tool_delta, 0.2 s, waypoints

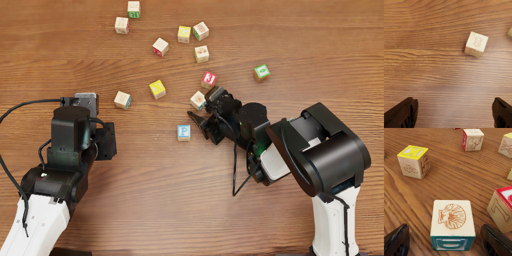R 24 879 346, -68 37 64, 68 -1 73, 62. L -201 776 257, -2 76 65, 100 0 3, 58. Camera 893, 0 95 31, 100 0 0

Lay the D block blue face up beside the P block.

R509503505499503501501 L500500500500500500501
